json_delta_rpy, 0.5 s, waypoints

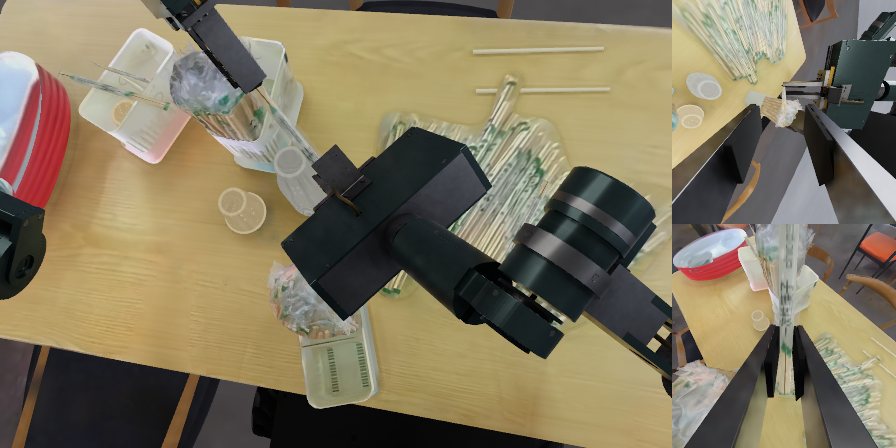R 437 74 281, 46 54 -71, 76 -64 0, 10. L 502 152 364, -46 -54 -70, -44 -55 71, 33. Camera 277 -33 788, 22 18 -96, 15 -98 -15

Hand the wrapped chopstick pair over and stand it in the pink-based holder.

{"right": {"position": {"x": 0.0, "y": -0.3, "z": 0.0}, "grip": 0.06}, "left": {"position": {"x": -19.7, "y": -22.7, "z": -29.2}, "rotation": {"roll": -0.1, "pitch": -1.0, "yaw": -0.2}, "grip": 0.20}}
